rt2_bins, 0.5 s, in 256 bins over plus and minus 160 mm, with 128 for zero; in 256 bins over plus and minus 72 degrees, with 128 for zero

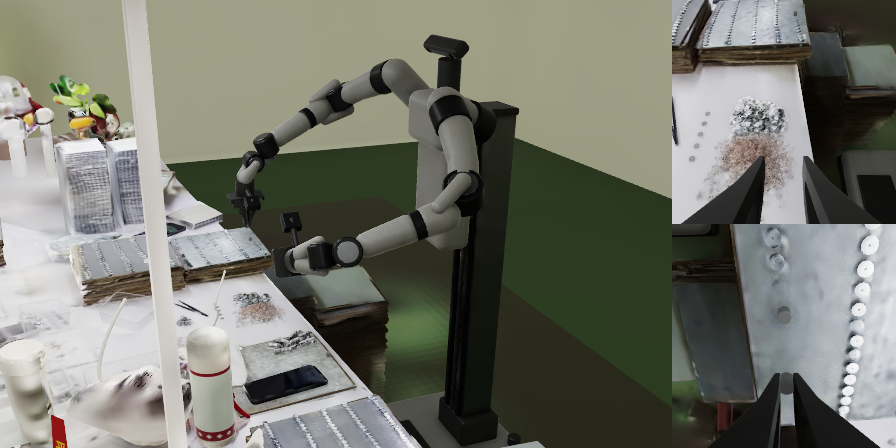R 456 -341 93, -1 0 -100, 100 -1 -1, 8. L 480 151 164, 0 -91 -42, -100 0 -1, 23. Camera 928 1692 845, -33 -88 -34, -94 35 0

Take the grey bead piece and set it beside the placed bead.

0 127 128 125 128 128 128 240 128 129 128 128 128 128 188
